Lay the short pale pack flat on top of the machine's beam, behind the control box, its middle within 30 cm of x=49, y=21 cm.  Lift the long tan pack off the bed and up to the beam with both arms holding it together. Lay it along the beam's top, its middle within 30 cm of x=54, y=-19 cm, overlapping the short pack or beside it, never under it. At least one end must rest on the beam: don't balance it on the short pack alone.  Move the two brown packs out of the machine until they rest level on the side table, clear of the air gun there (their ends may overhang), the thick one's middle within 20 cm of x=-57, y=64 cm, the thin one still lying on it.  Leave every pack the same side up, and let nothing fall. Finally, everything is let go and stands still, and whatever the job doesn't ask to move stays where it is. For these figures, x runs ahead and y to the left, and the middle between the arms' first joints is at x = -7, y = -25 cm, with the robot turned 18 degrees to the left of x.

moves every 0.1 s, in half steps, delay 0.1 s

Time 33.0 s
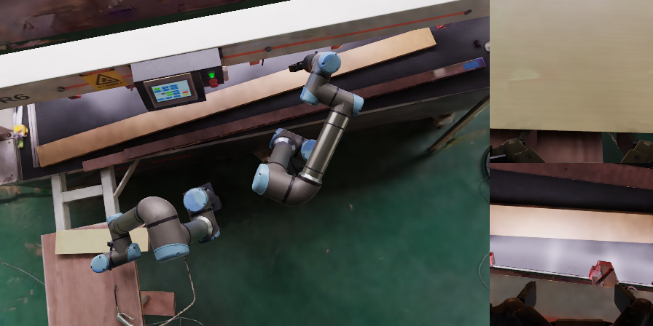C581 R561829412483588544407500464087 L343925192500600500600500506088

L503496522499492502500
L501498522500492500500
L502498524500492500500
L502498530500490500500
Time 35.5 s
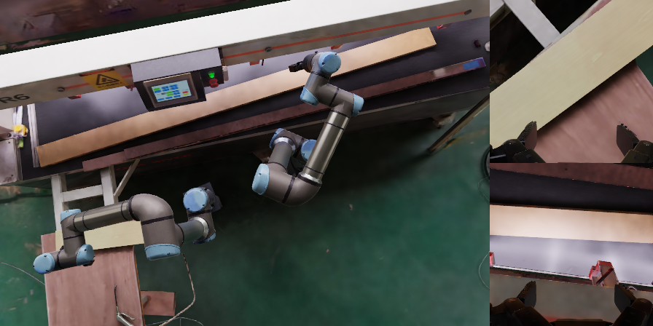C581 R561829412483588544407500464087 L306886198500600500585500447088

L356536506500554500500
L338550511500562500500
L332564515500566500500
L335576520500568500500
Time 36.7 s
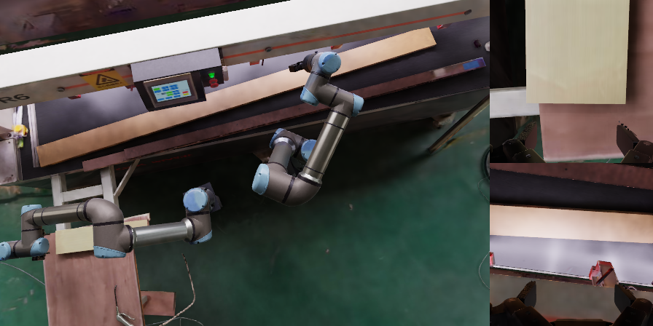C581 R561829412483588544407500464087 L245914205500600500512500401088

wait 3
L499510502
L499522502
L500522500
L501528498
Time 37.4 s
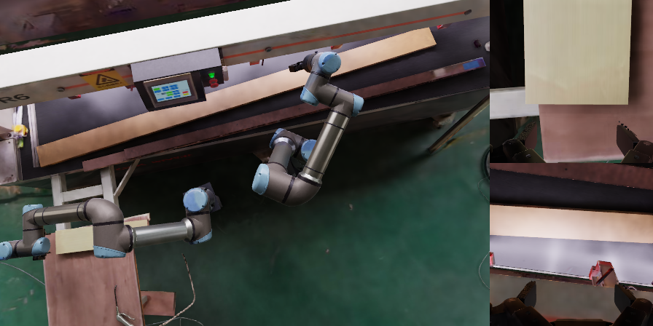C581 R561829412483588544407500464087 L244916206499600500511500401088

L503530499
L502526501
L504526499
L506530500
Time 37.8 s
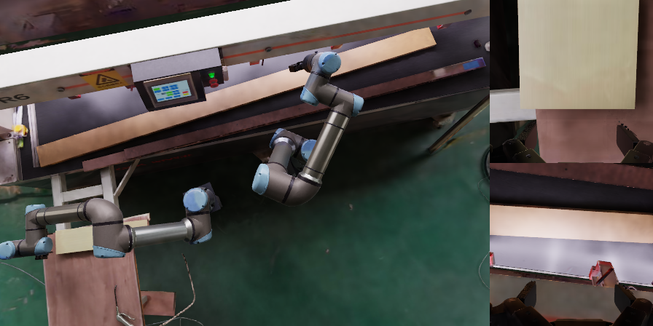C581 R561829412483588544407500464087 L245920206499600500511500401088

L506528500
L513522500
L520518503
L532514500
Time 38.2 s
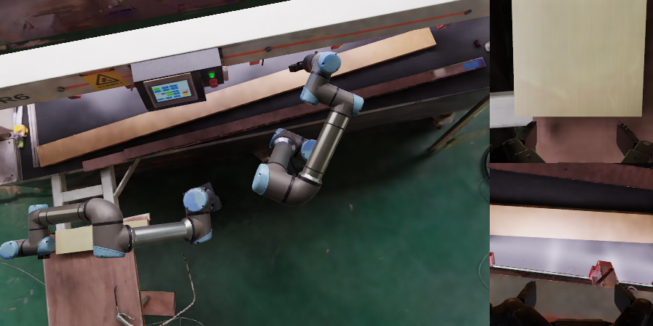C581 R561829412483588544407500464087 L246924206500600500511500401088

L530500498500496500500
L531496496
L523498495
L525498496500498500500
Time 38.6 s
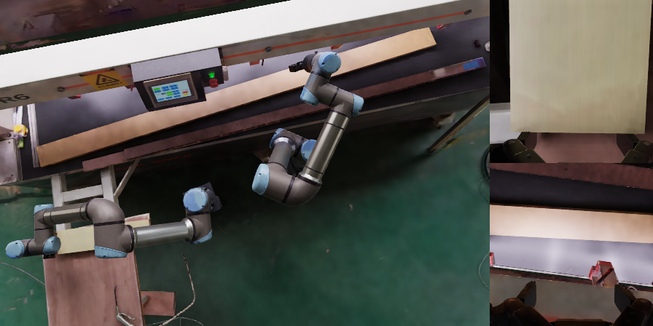C581 R561829412483588544407500464087 L252925206500600500513500401088

L525498494500496500500
L534500493
L525500494
L527500494500496500500
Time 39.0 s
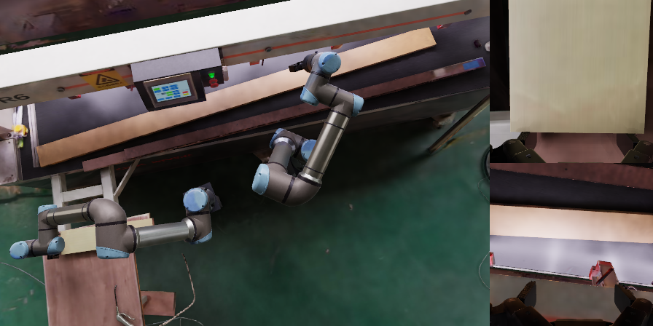C581 R561829412483588544407500464087 L256925205500600500514500401088

L529498495
L534498494500494500500
L531498496
L531498496500494500500
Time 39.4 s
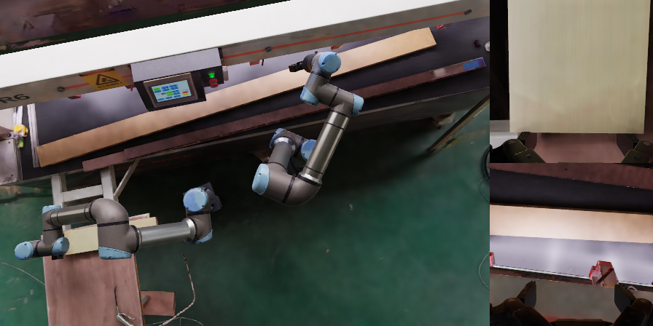C581 R561829412483588544407500464087 L261925205500600500516500401088

L533498496
L527498496
L527500496500496500500
L527500494
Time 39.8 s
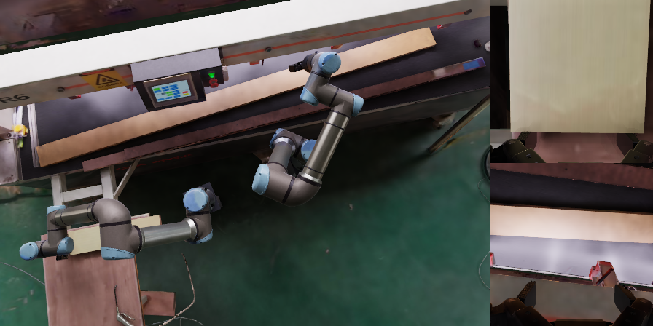C581 R561829412483588544407500464087 L267925204500600500518500402088

L531500496
L531498496500496500500
L533498496
L535498497500494500500
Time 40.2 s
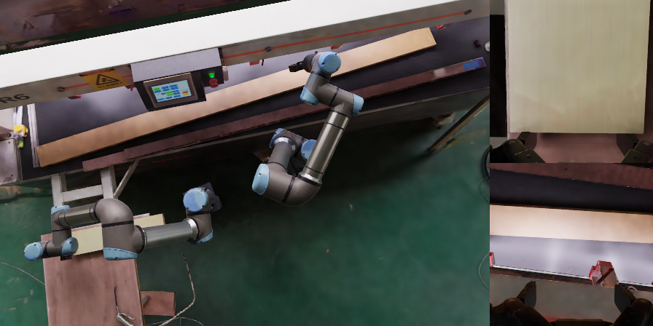C581 R561829412483588544407500464087 L272925204500600500520500402088

L527498496
L526500498
L528500497500496500500
L532500498
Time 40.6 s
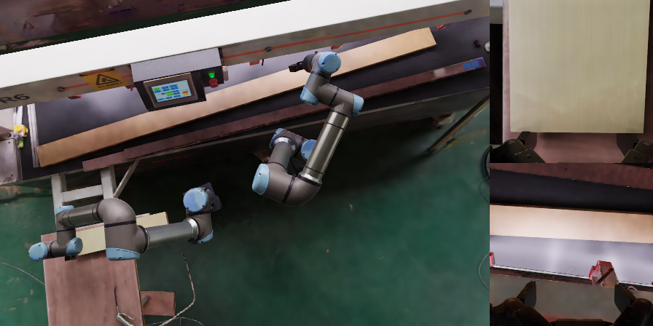C581 R561829412483588544407500464087 L277925204500600500522500403088

L533498496500494500500
L532498498
L534500499500494500500
L526500498
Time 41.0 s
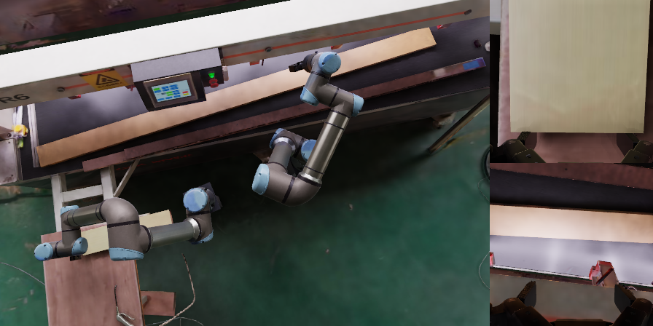C581 R561829412483588544407500464087 L283925203500600500525500403088

L526500498
L528498499500496500500
L532498498
L532498498
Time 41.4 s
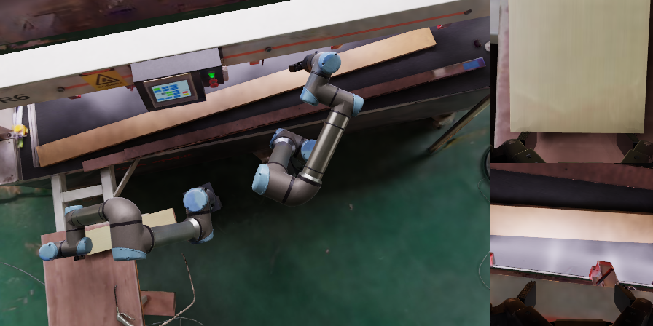C581 R561829412483588544407500464087 L288925204500600500527500404088

L532500498500496500500
L534500501
L526500498
L525500500500496500500
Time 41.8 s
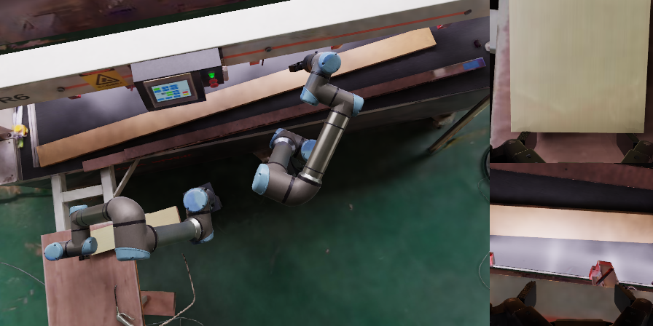C581 R561829412483588544407500464087 L293925204500600500529500404088

L528500499
L534500501500494500500
L518484498503494497500
L506470496506490496500
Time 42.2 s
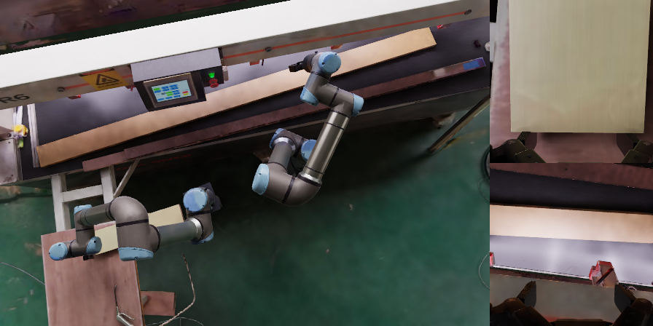C581 R561829412483588544407500464087 L298925204500600500531500405088

L508446490510484491500
L521436488510480489500
L544418481512472483500
L563410477515470482500
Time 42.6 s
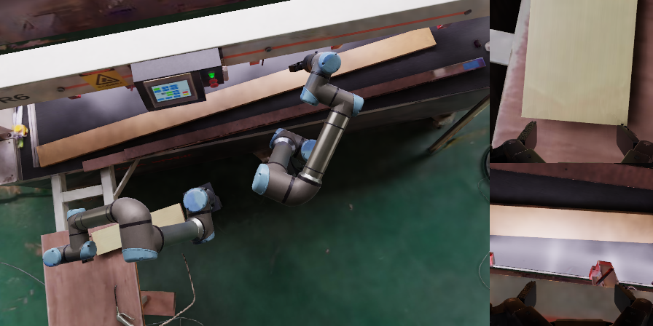C581 R561829412483588544407500464087 L300917202505600504539502408088

L577406471517466480500
L579410472517466482500
L584414471517466480500
L588414471517466480500
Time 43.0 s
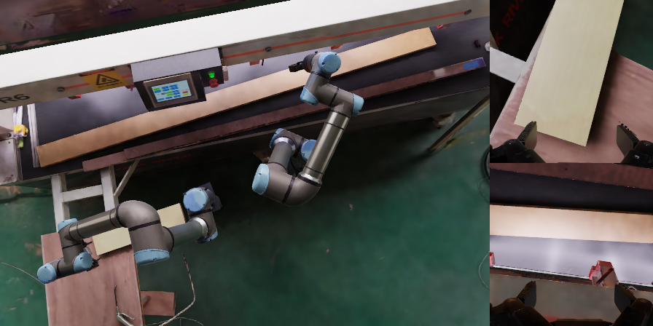C581 R561829412483588544407500464087 L315899197516597518559505419088

L589418469517466480500
L588420471515466480500
L589422469515466480500
L591422469517466480500
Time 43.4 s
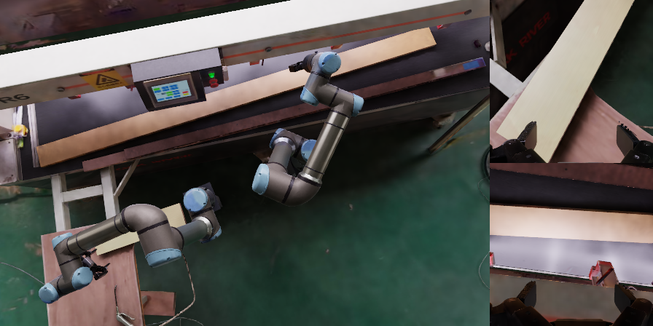C581 R561829412483588544407500464087 L331885192523592532575504434088

L596424467517464480500
L595424469517464480500
L562450479511476487500
L524478491506490496500
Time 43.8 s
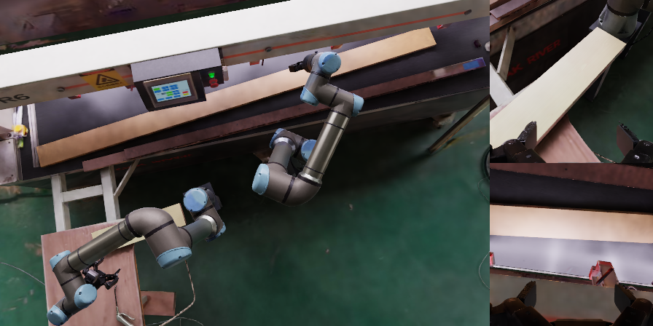C581 R561829412483588544407500464087 L347871187526585546588500452088

hold
hold
hold
hold
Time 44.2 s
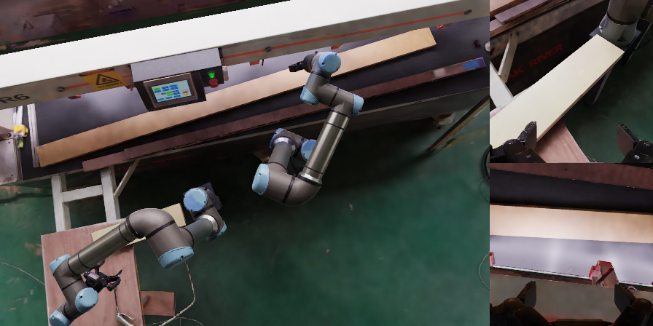C581 R561829412483588544407500464087 L349870186525584548589500454088

L502506501501496496500
L511522506507486492500
L521546513515470482500
L532568524522454472500
L538584530530440462500
L545592536536428451500
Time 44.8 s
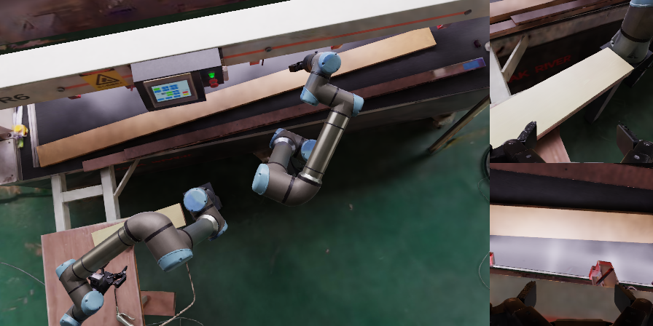C581 R561829412483588544407500464087 L353878189524576561596492472088

L547596541543420443500
L547594543545416435500
L545590543549414430500
L540586539553414423500
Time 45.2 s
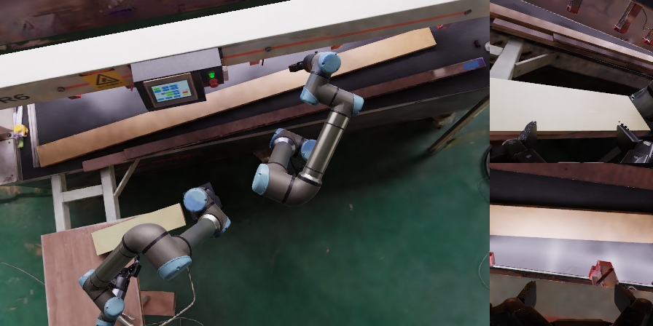C581 R561829412483588544407500464087 L361895196509549587590459514088

L535580535558416422500
L531572527560422423500
L528566522559430427500
L525560515557438433500
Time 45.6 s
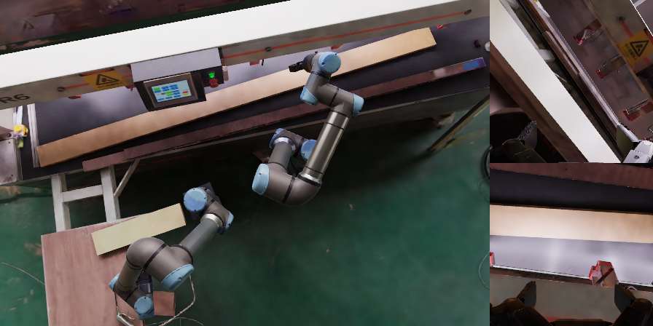C581 R561829412483588544407500464087 L367908202481522596553420529088

L521552511553446442500
L519542506546456452500
L515532505536468463500
L509520503522480478500
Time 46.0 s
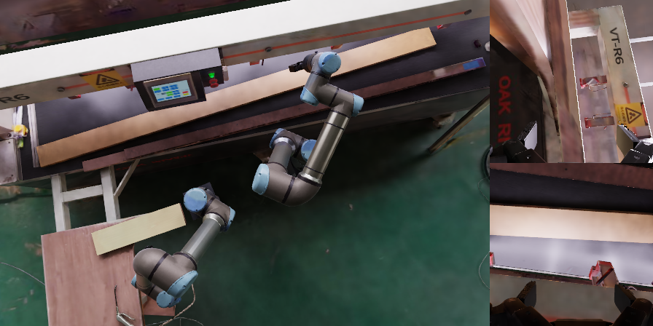C581 R561829412483588544407500464087 L371918204450502587507400507088

L504510501510492491500
hold
hold
hold
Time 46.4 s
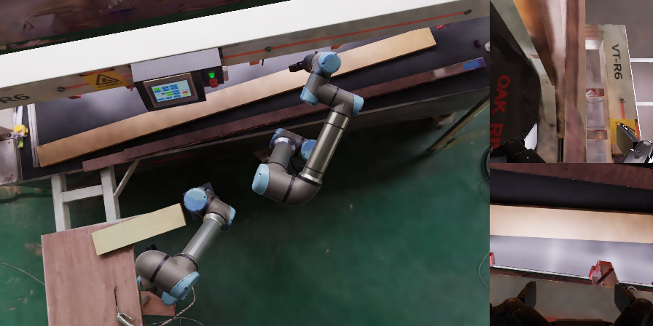C581 R561829412483588544407500464087 L372920204445500584500400500088

hold
L494500511500500500470
L487500521500500500470
L487500519500500500471
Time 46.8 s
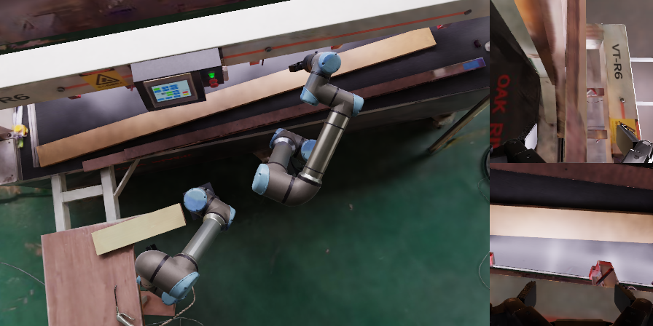C581 R561829412483588544407500464087 L371920205445500584500400500080

L487498519500500500487
L487498521
L487498519
L486498516
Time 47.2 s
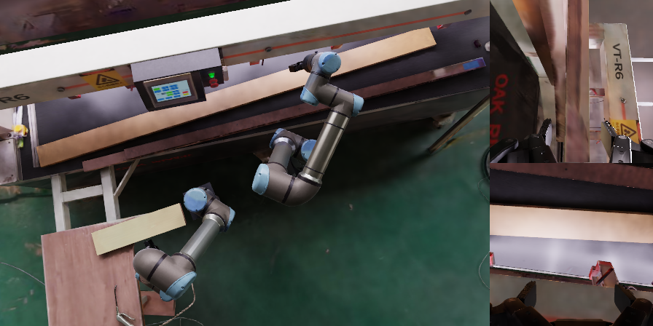C581 R561829412483588544407500464087 L369921209445500584500400500058

L485498520
L487496519
L487496519
L485498518
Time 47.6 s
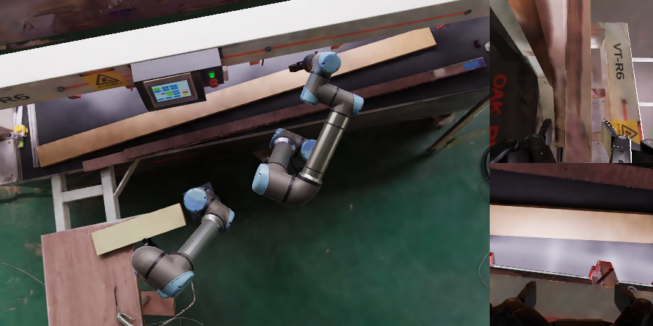C581 R561829412483588544407500464087 L367921212445500584500400500058

L487498519
L493498508500498500460
L499496502500498500460
L498498499500498500460
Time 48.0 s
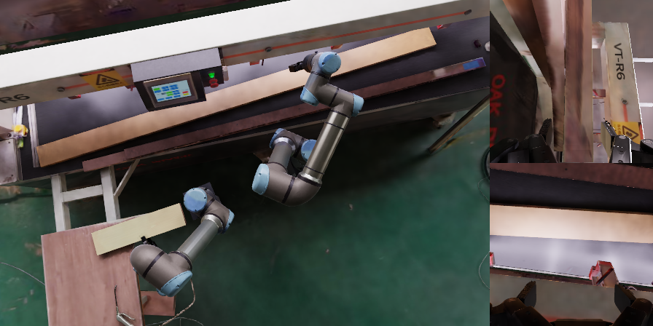C581 R561829412483588544407500464087 L365921215445500583500400500050

L500498500500500500460
L501494496500500500468
L501496498500500500468
L501494498500500500468
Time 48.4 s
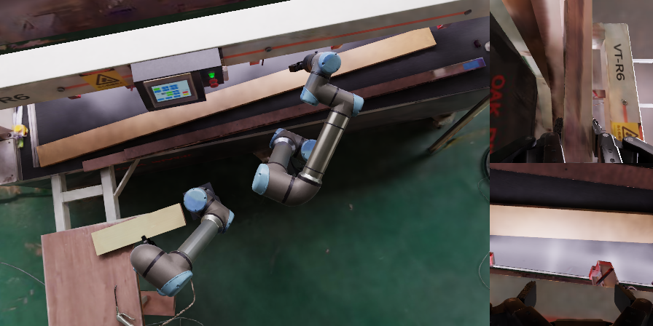C581 R561829412483588544407500464087 L365920215445500583500400500032

hold
hold
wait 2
L500490500
L500482500
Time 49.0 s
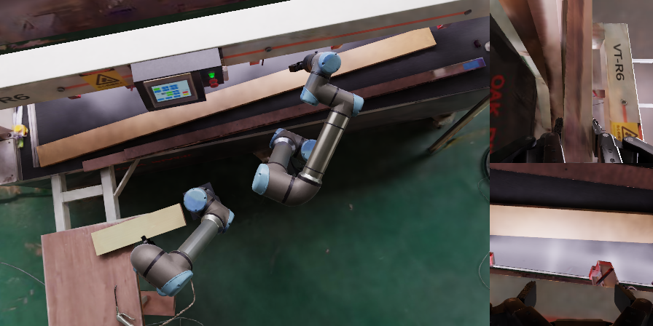C581 R561829412483588544407500464087 L365920214445500583500400500032

L500468500
L497458501
L495444503500502500490
L494436506500504500490
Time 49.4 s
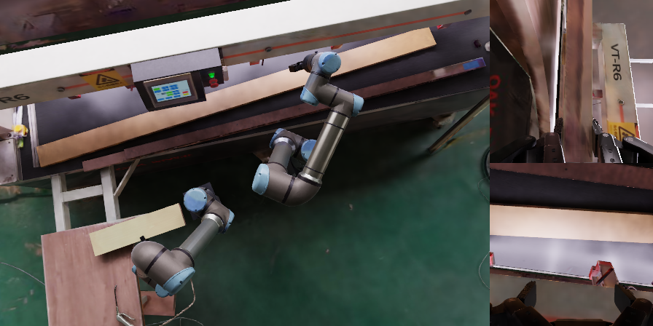C581 R561829412483588544407500464087 L365914214445500583500400500032

L488418511498508499490
L484404516498512499490
L477394520492516497490
L475396523489516494490
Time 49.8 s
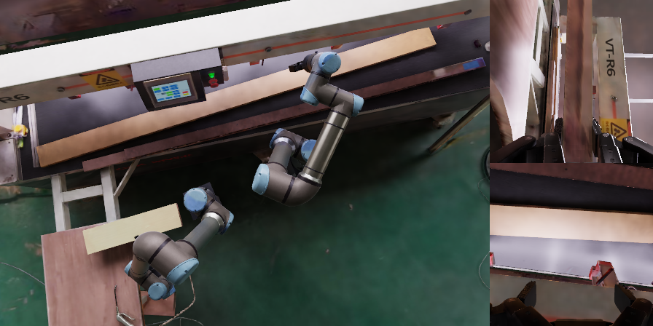C581 R561829412483588544407500464087 L363899217449501586499400501032

L471400528484516492490
L470404532482514492490
L466402539480512491490
L464398543476508490490
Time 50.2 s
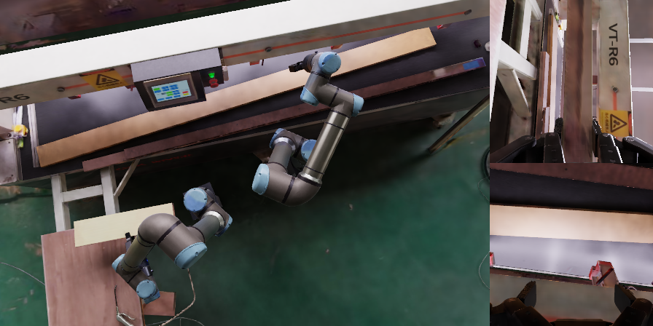C581 R561829412483588544407500464087 L358881222458512590495401511032

L463402547478506490490
L466410545480502491490
L464410551484500492490
L462404555484498492490
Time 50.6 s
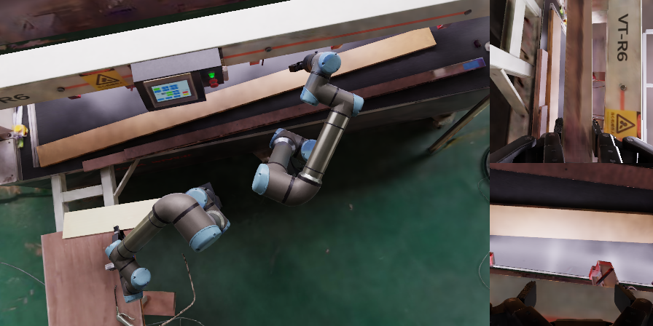C581 R561829412483588544407500464087 L351863230462526589489404524032

L461402561487498496490
L464408562489496496490
L467414561492496497490
L469416561494494498490
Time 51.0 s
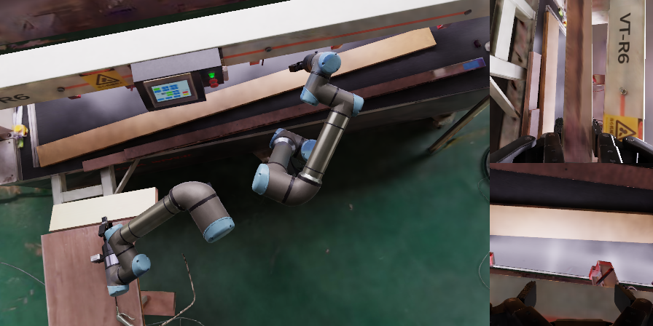C581 R561829412483588544407500464087 L345847241462535585486406532032

L469414566498494499490
L469406574500492500490
L470406576504494501490
L472410575505494504490
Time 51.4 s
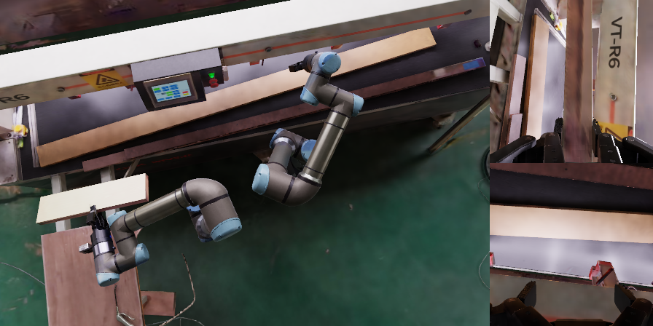C581 R561829412483588544407500464087 L339831253459537583483407533032

L478420571507496504490
L481422569509494505490
L481418574511496506490
L479412581513494506490
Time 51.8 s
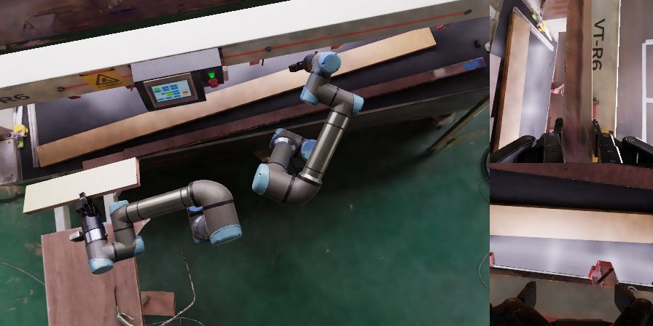C581 R561829412483588544407500464087 L335818264456533583484406529032

L482412585516496510490
L483416581518496510490
L486420580523500514490
L487420582525502515490
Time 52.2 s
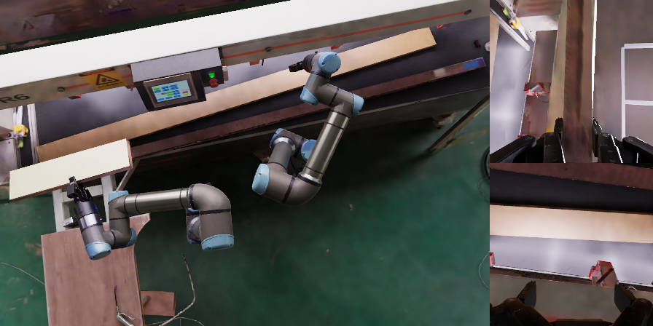C581 R561829412483588544407500464087 L332801280451521585489402518032

L490424579525506515490
L492428573520510511490
L493438563516510508490
L495444559513510506490
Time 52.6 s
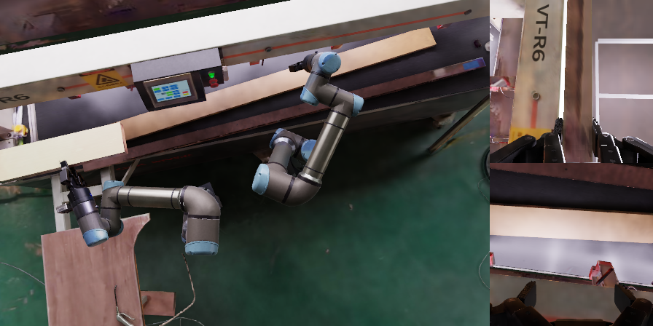C581 R561829412483588544407500464087 L330787294453505588497400505032

L496456549509510505490
L496460543503510503490
L498472531500508500490
L500476525
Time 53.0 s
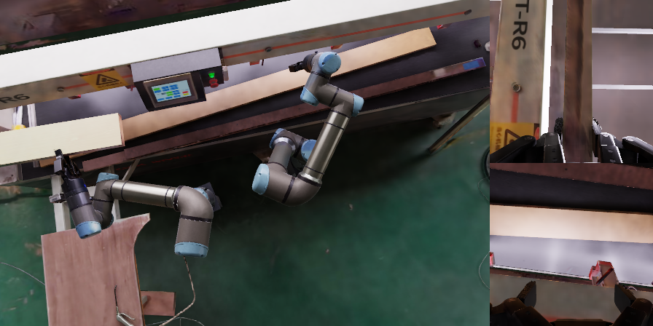C581 R561829412483588544407500464087 L329779303459500591500400500032

L500488513
L501492504
hold
hold
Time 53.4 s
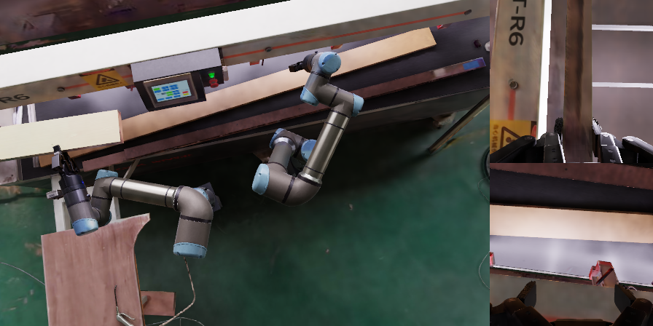C581 R561829412483588544407500464087 L329777305460501592499400500032

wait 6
L497502508
L491506527
L483514556
L477522585
L477528611
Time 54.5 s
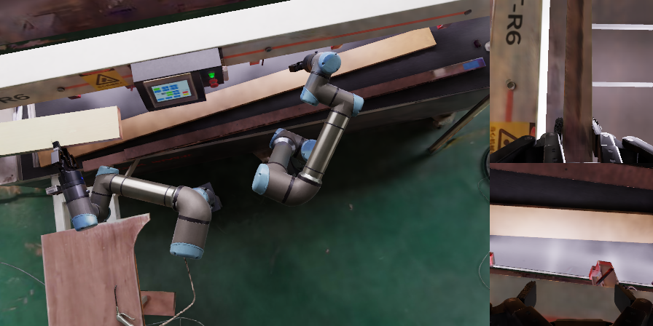C581 R561829412483588544407500464087 L328778311460500592500400500032

L482532633500498500490
L493536652
L507538665500496500490
L523540670
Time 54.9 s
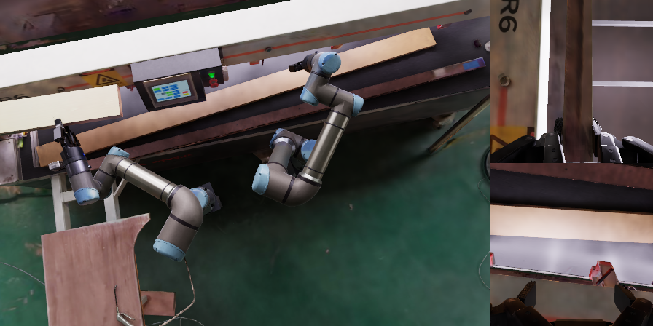C581 R561829412483588544407500464087 L325784335459500591500400500032

L542540670501496498490
L557540663
L573538653500496500490
L580536639
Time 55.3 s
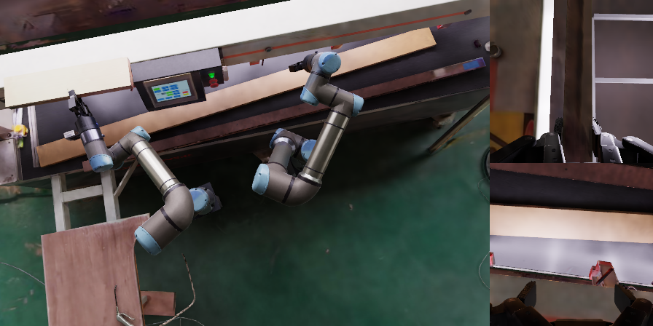C581 R561829412483588544407500464087 L333790366457500590500400500032

L586532620
L581528599500498500490
L574524576
L557520555
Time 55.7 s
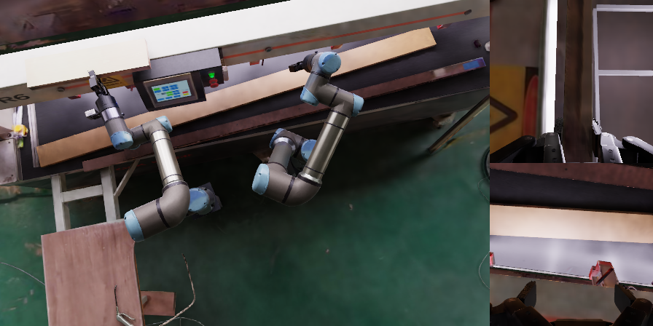C581 R561829412483588544407500464087 L347796387456500590500400500032

L538512532
L516506514
L503502503
hold
